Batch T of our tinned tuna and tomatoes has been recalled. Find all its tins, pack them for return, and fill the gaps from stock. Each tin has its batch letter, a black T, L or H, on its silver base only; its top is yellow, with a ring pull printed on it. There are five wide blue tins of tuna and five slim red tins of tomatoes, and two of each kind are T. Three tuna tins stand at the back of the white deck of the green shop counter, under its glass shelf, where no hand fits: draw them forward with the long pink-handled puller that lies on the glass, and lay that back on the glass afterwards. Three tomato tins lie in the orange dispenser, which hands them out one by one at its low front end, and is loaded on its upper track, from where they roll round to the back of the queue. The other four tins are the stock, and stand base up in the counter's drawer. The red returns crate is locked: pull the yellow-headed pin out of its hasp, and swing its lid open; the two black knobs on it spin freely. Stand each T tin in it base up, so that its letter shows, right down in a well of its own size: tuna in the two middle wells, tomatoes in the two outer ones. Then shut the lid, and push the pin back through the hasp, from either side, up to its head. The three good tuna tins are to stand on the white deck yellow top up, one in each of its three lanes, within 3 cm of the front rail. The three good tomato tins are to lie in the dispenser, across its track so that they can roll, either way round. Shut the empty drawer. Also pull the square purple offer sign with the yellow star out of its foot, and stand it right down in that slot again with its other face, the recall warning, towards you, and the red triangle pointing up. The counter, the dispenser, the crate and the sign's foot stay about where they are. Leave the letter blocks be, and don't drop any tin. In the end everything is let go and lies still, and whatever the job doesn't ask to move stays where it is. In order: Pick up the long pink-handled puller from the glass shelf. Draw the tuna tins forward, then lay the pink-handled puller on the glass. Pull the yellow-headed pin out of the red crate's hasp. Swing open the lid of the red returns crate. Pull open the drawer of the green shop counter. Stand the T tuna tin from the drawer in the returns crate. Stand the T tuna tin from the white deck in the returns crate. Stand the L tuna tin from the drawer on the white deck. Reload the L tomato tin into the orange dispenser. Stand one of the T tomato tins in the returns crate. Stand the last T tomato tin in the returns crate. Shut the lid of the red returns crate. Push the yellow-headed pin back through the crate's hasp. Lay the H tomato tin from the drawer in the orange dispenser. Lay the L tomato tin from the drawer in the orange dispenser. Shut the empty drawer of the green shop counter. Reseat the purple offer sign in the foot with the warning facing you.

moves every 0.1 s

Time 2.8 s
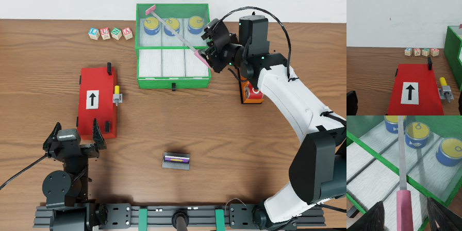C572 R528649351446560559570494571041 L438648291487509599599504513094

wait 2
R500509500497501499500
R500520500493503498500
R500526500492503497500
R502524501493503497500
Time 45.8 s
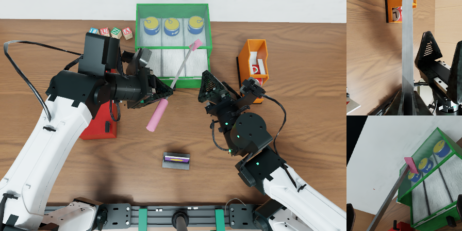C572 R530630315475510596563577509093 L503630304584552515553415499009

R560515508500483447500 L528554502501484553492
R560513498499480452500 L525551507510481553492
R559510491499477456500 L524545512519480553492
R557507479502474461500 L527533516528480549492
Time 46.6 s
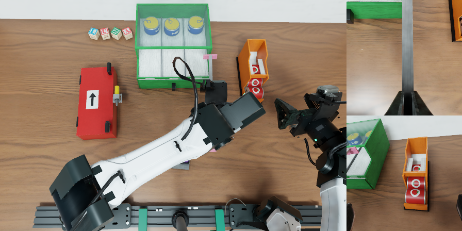C572 R586638303474539588596511524094 L532657301510584554599491497009

R531484463522477482500 L480565530507492515492
R505492478517480491500 L485538544503495508492
R485503492511482498500 L488515559503497506491
R480508498505487502500 L490501563502498505492
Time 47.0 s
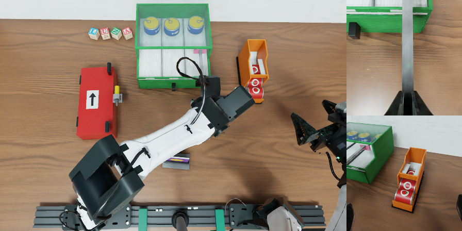C572 R591634297464529589592495539094 L529666315502582558600496502009

R487512499501492505500 L495494562501500504492
R491515498498495505500 L490489558500501505492
R493516498497497506500 L485482560502500505491
R494516499496498506500 L495495535502500503491
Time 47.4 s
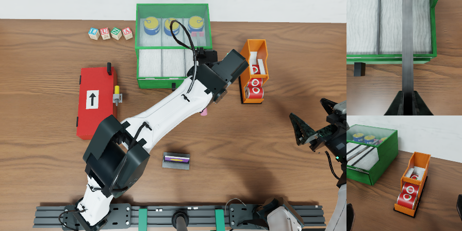C572 R589634297461527588590493542094 L527663331501584554600499501010

R494517499496498506500 L507508511503499501491
R496513499497498505500 L508508501504498501491
R498507499498499503500 L506508502504498501491
R498503499 L504508501503498502491
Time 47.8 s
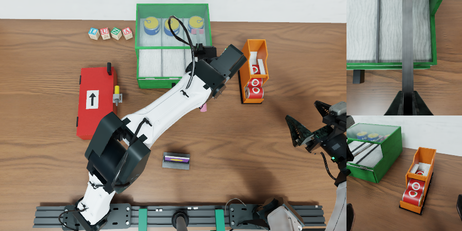C572 R589637296459527587590498544094 L527664332502584555600498501010

R499502499 L504507501503498502491
L503507501503498502491
L503507501503498502491
L502507501503498503491
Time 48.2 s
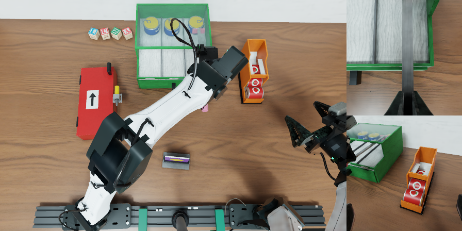C572 R588638296458527587590498544094 L528664333501583556600498501010

L499506500502499503491
L498505500
L497504500
L497503500
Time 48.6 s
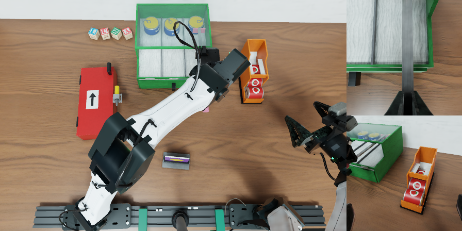C572 R588638296458527587590498544094 L529665333500582558600499502009

L497503500
L497503500
L497503500
L498503500
L498502500
L499502499
L499502500
L499502500
L499502499
L499502499
L499502500
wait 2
L497495519502500500492
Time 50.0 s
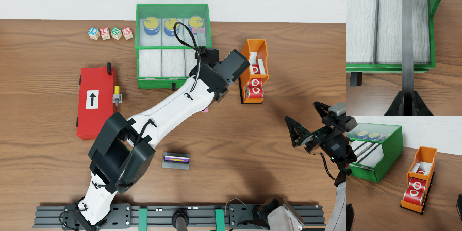C572 R588638296458527587590499544094 L528665333499581558600500502009

L495489539504500500492
L495488550504500500492
L493487551
L497487543
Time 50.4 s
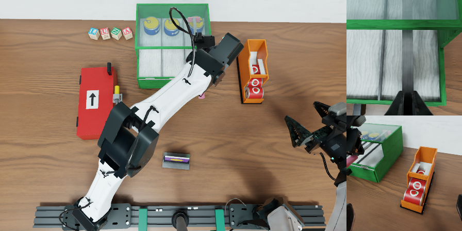C572 R588638296458527587590499544094 L525665345496580559600502504009

L502489537501502498492
L501485533501503498492
L497481532502503498492
L506491516501502496492
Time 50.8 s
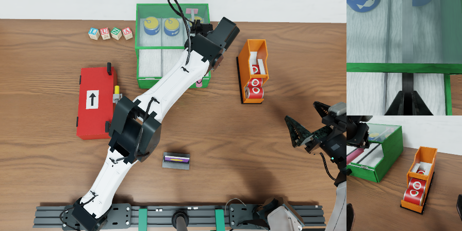C572 R588638296458527587590499544094 L524665355494581558600505503009

L517501502501502495492
L518500498501502495492
L515499498501501496492
L513500497500501496492
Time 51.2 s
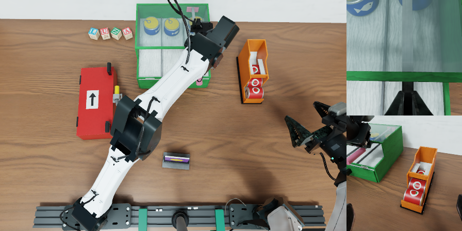C572 R588638296458527587590499544094 L524666356495581559600504503009

L511499498500501496492
L510497498500501496492
L510497498500501496492
L510497498500501496492
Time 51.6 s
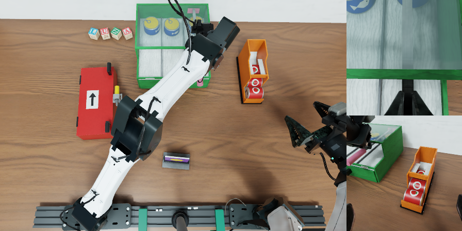C572 R588638296458527587590499544094 L526666356496581558600503502009

L508497499501501497492
L505496501
L501497501
L499498501
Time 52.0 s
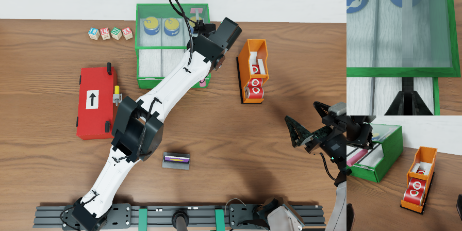C572 R588638296458527587590499544094 L527666356499581559600500502009

L499498501
L499498501
L499498501
L499498501
L499498501
L499498501
L499498501
L499498501
L499489501504499497492
L499480501507499495492
L496502497501499499492
L495518495497500503492
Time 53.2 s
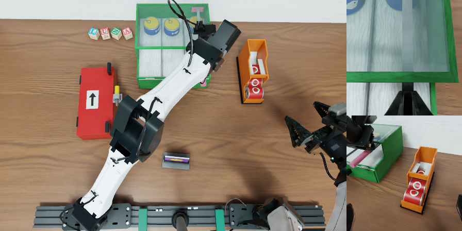C572 R588638296458527587590499544094 L528667357501579561600498502009

L495515496497500503492
L495515496497500503492
L495514495497500503492
L495514496497500503492
L493498487501499502492
L492482479504498501492
L493475462504498500492
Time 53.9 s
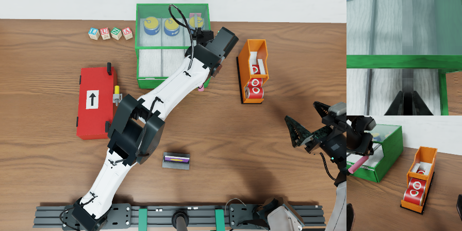C572 R588638296458527587590499544094 L527672354498580560600500502009

L498468451505498498491
L501474444505498498491
L502482441504498498491
L499488441503498498491
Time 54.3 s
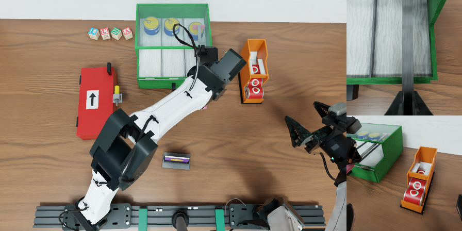C572 R588638296458527587590499544094 L528668334500579561600500500010

L496489443503497498491
L495488450504496498491
L496486456504496498491
L493484464505496499491
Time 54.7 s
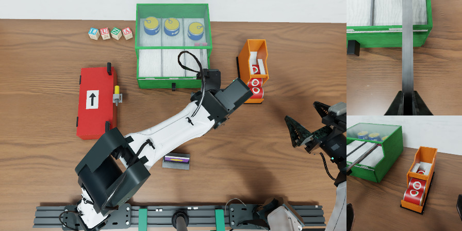C572 R588638296458527587590499544094 L529668317501579561600499500010

L488482469505495500491
L491498479501497501491
L498515489498498501491
L498501516500499499491
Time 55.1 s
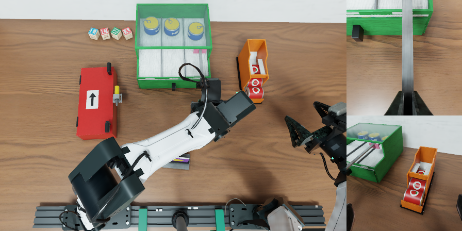C572 R588638296458527587590499544094 L529667311500579561600499501010

L497482539503499497491
L472478539502499499491
L446478533502499501491
L434476526503499501491
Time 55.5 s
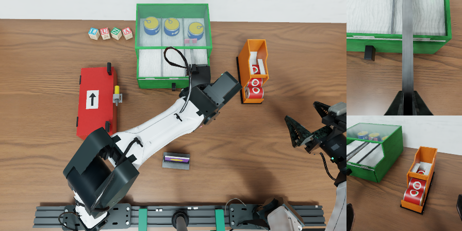C572 R588638296458527587590499544094 L519666322499580560600498505010

L435468523504501500491
L458478538503502501491
L475489554502501504491
L487489561504500504491
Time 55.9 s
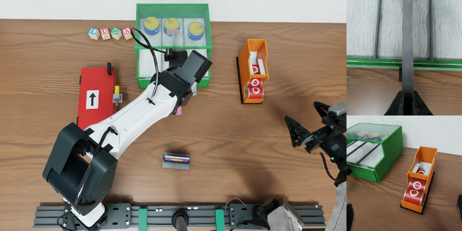C572 R588638296458528587590499544094 L507665333498581558600498505010

L493489561504501503491
L493488551504502502491
L494488547503502502491
L492485542503501502491
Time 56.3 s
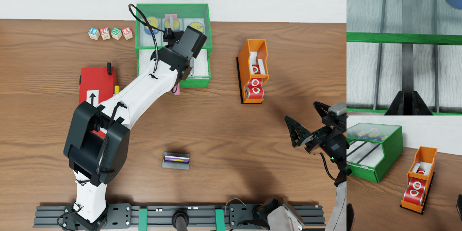C572 R588638296458528587590499544094 L505665349497581559600500505010

L489483539504501502491
L498493520502501500491
L507503504501501499491
L508502499
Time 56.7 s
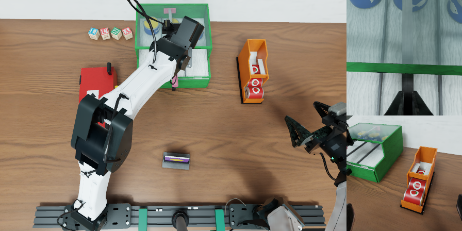C572 R588638296458528587590499544094 L504665355496581559600501505010

L505502500
L504502498
L504502499
L504502499
L504502499
L504502498
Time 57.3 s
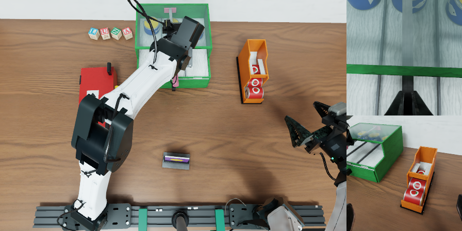C572 R588638296458528587590499544094 L505665355497580559600500505009

L503502498
L502502498
L500502498
L500502498
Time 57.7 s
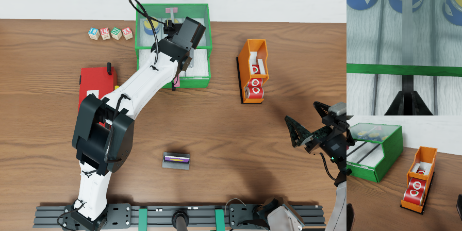C572 R588638296458528587590499544094 L506665355497580560600500505009

L499502499
L497502499
L497501499
L497501500
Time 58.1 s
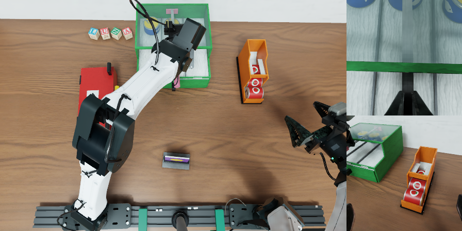C572 R588638296458528587590499544094 L506666354497581559600500504009

L498499500
L498499501
L498499501
L498499501
L498510501
L498521501501500499492
L498520500
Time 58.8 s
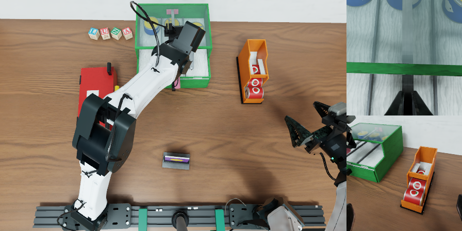C572 R588638296458528587590499544094 L506669354498580560600499504009

L497513497
L499504500
hold
hold
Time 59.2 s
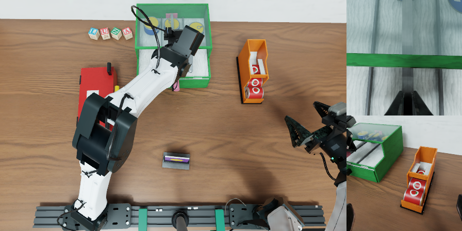C572 R588638296458528587590499544094 L506671354498580560600500504009

hold
L500493493502500500492
L499486486503499500492
L498485472
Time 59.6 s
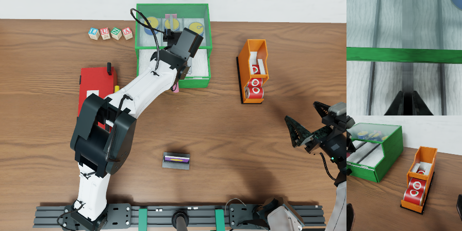C572 R588638296458528587590499544094 L505672352497580560600500505010

L500486460
L504486454503499499491
L506487452503499499491
L505487453503499499491
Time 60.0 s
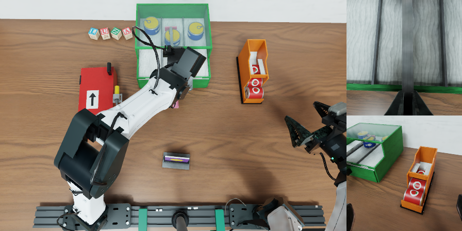C572 R588638296458528587590499544094 L505671337497580560600501504009

L505488454503499498492
L503489453503498499492
L502490453502498499492
L502489459503498499492
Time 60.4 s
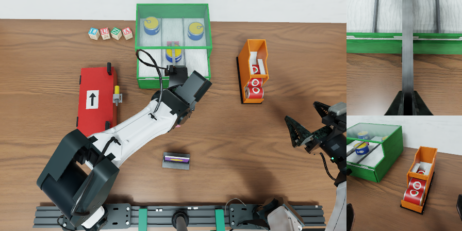C572 R588638296458528587590499544094 L506671323497580560600501503009

L500487464503497499492
L496482471505497499492
L493477475506496499492
L498490484503497499492
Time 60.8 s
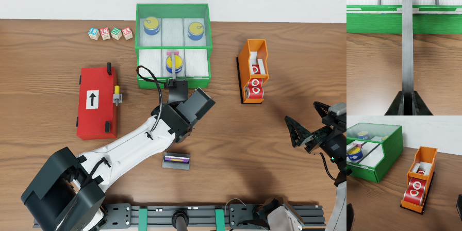C572 R588638296458528587590499544094 L506669311498580560600500504009

L505505492500499499492
L505509496
L504508497
L503505497
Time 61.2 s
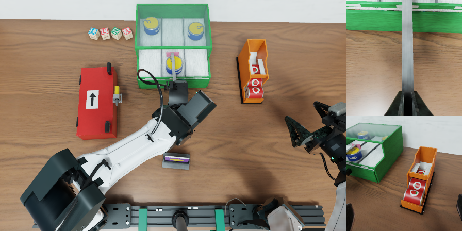C572 R588638296458528587590499544094 L507670310498580560600499505009

L503504497
L503504497
L503504497
L502503497
L501502498
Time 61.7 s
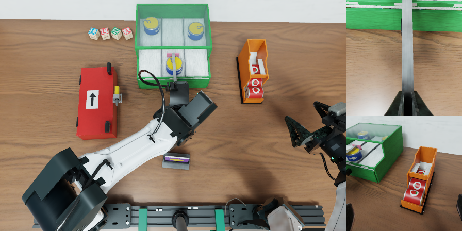C572 R588638296458528587590499544094 L507671310498580560600499505009

L500501498
hold
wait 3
L499492522500500502492
L499483544501500502492
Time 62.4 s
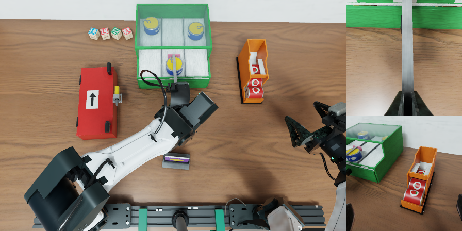C572 R588638296458528587590499544094 L508671311497581559600501505009

L528475548504500501492
L552470541506499499491
L559472541504501497492
L554476545503502495492
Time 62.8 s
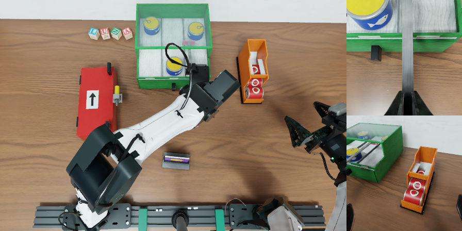C572 R588638296458528587590499544094 L522668323495581559600503503009

L528480556503500495492
L510485559502500496492
L495487560
L492487559
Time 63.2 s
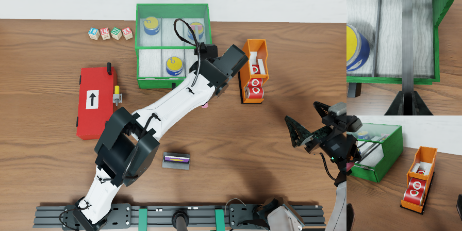C572 R588638296458528587590499544094 L527667340497581558600501505009

L492481552503501499492
L491476546504502499492
L500486525503502498492
L509499506502502497492
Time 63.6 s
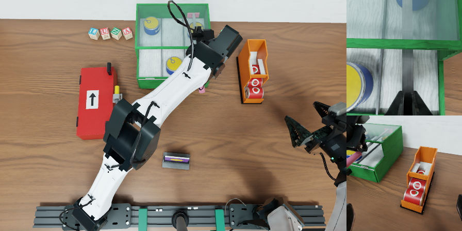C572 R588638296458528587590499544094 L526665350497581559600501505009

L509501501
L506501501
L503499501
L501498503
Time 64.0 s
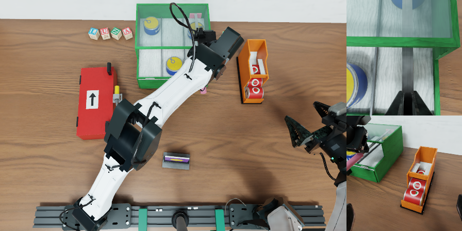C572 R588638296458528587590499544094 L527666349498580559600500504009

L501498503
L501497503
L501497503
L500498503
L500498503
L499498502
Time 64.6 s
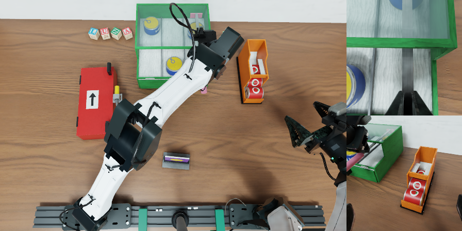C572 R588638296458528587590499544094 L528666349499580560600499504009

L499498502
L499498502
L499498502
L499498502
L500498501
L500498501
L500498501
L500498501
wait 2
L498509502500499503492
L495519503500499505492
L496519501499499504492
L497514499499500503492
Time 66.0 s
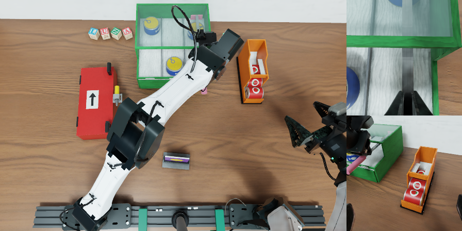C572 R588638296458528587590499544094 L528669350498581559600500503009

L497509497
L496507497
L495508497
L494508497499500503492
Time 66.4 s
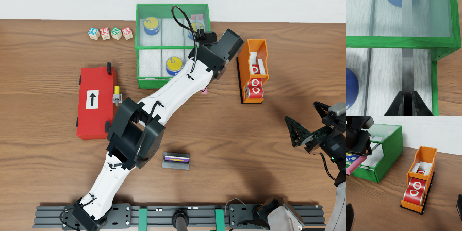C572 R588638296458528587590499544094 L529669350499580560600499503009

L494500491500499502492
L493492484502499502492
L493487473502498501492
L496483462
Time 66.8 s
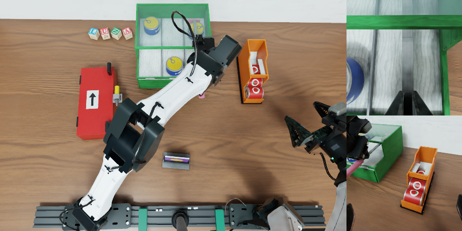C572 R588638296458528587590499544094 L526671346496581559600502504010

L501484456502499499491
L504485453503499498491
L504485452503499497491
L503486452503498497491
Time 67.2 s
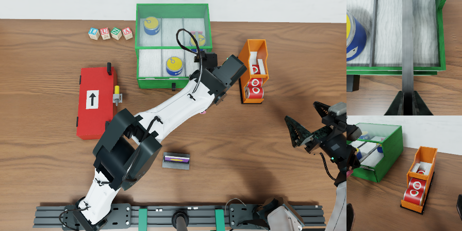C572 R588638296458528587590499544094 L527671332496581559600503502010

L501486452503498497491
L500486453503497497491
L499485460503497497491
L499484467503497496491
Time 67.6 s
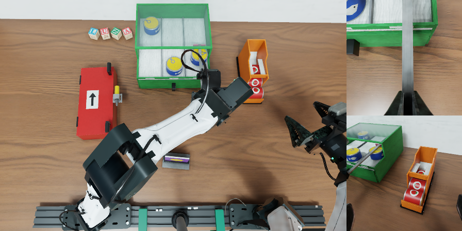C572 R588638296458528587590499544094 L529671319497581559600503501010

L493478472504496497491
L489473473505496498491
L494489480502497499491
L501509486499498499491
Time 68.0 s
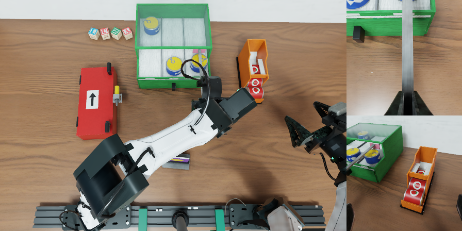C572 R588638296458528587590499544094 L529668312497580560600501502010

L500514491
L499513493
L498510492
L498510492
L498510492
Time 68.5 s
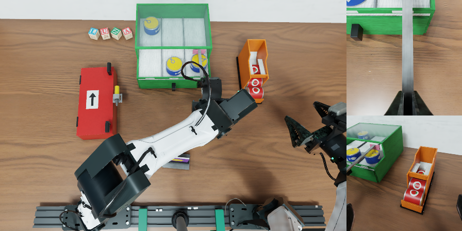C572 R588638296458528587590499544094 L529669312498580560600500503010

L498510492
L497509493
L497508494
L498508495497500501491
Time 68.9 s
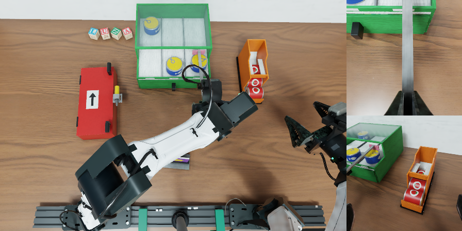C572 R588638296458528587590499544094 L529669311497579561600501504010

L498507496497501501491
L498506496
L498506497
L499505498
